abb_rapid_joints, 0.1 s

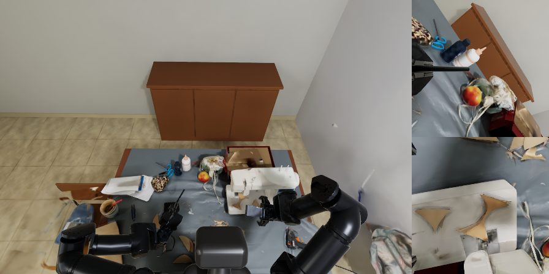R joints 39 -146 -2 -136 -70 13 -20, 384 -252 133, 47 16 -87, 88 -14 46, 107. L joints 94 104 47 -142 50 8 59, 385 197 168, 92 -20 -33, -34 -82 -47, 8. Camera -80 44 1269, 65 0 -76, 1 -100 1
T_ROB_R: MoveAbsJ [38.9,-146.3,-1.9,-135.6,-70.4,13.0,-20.1], vmax, fine, tool0;
T_ROB_R: g_MoveTo 106.6;
T_ROB_L: MoveAbsJ [94.1,103.8,46.7,-142.0,50.5,8.4,58.5], vmax, fine, tool0;
T_ROB_L: g_MoveTo 8.0;

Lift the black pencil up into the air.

T_ROB_L: MoveAbsJ [93.3,112.9,52.0,-144.5,49.6,16.0,63.4], vmax, fine, tool0;
T_ROB_L: g_MoveTo 0.0;
